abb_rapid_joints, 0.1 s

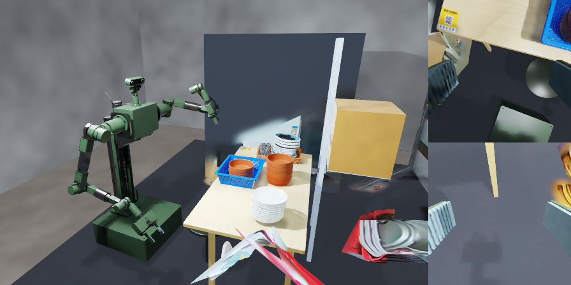R joints 79 -77 -86 -94 18 37 -3, 486 -400 -236, 73 1 -68, -2 -100 -3, 86. L joints -166 -64 140 -124 -68 132 -96, 545 348 312, 39 14 -91, 34 -94 0, 86. Torso joints 560. Base. Head 0 10. Camera 1388 -1534 888, -39 85 -34, 91 42 0
T_ROB_R: MoveAbsJ [78.6,-76.7,-86.0,-94.2,18.2,37.0,-3.3], vmax, fine, tool0;
T_ROB_R: g_MoveTo 86.0;
T_ROB_L: MoveAbsJ [-165.6,-63.8,139.9,-123.7,-67.9,131.9,-96.2], vmax, fine, tool0;
T_ROB_L: g_MoveTo 86.0;
Set_torso [560.4];
Set_base [0.0,0.0,0.0];
Set_head [0.0,9.7];

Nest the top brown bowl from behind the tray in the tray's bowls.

Set_base [10.3,0.5,-0.9];
